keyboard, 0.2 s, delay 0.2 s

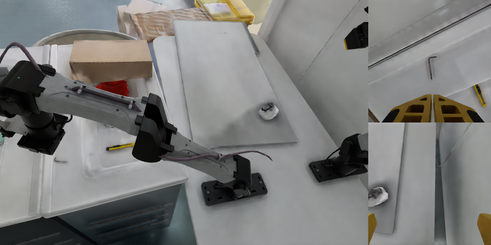R 589 353 592, -11 89 44, 97 1 23, 94. L -292 545 285, -17 99 2, 16 1 99, 0. Camera 663, 9 81 58, 99 -11 0

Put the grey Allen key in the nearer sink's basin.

L> a1 f25 s1 q3 l1 z24
